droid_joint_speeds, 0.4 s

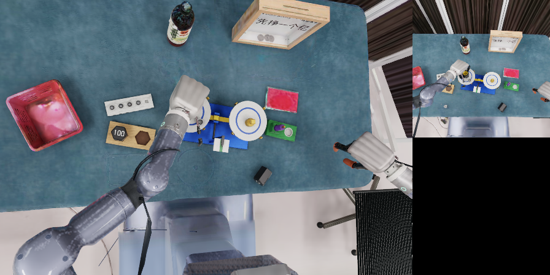R joints 55 -60 -53 -76 -88 91 16, 325 -375 151, -18 19 -97, 72 69 0, 36, tips -14 94 125, -27 130 139, -29 76 89, -43 78 74, -58 79 61. L joints -50 -82 -37 -90 5 26 84, 471 83 124, -19 -33 -93, 87 -50 0, 40, tips 7 91 124, 26 125 144, 23 80 76, 40 82 68, 57 81 60. Camera 350 246 894, 5 -25 -97, -3 -97 25

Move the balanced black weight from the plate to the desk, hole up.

[0.00, 0.00, 0.00, 0.00, 0.00, 0.00, 0.00, 0.62, 0.000, 0.000, 0.000, 0.000, 0.000, 0.000, 0.000, 0.000, 0.000, 0.000, 0.000, 0.000, 0.000, 0.000, 0.000, -0.13, 0.29, 0.04, -0.21, -0.23, 0.05, -0.06, 1.00, 0.000, 0.000, 0.000, 0.000, 0.000, 0.000, 0.000, 0.000, 0.000, 0.000, 0.000, 0.000, 0.000, 0.000, 0.000]
